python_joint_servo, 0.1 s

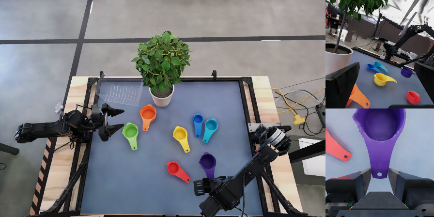R joints 44 118 93 -75 12 -51, -219 -182 86, 27 3 -96, 11 -99 0, 30. L joints 3 1 1 3 -7 -19, 35 222 208, 18 -98 7, -93 -14 34, 80. Camera -292 27 1025, 42 1 -91, 1 -100 -1
right.servo_j([0.772, 2.058, 1.625, -1.308, 0.214, -0.887])
right.gripper.move(0.030)
left.servo_j([0.059, 0.016, 0.010, 0.059, -0.115, -0.333])
left.gripper.move(0.080)

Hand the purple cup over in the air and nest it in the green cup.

right.servo_j([0.674, 1.891, 1.521, -1.313, 0.249, -1.137])
right.gripper.move(0.000)
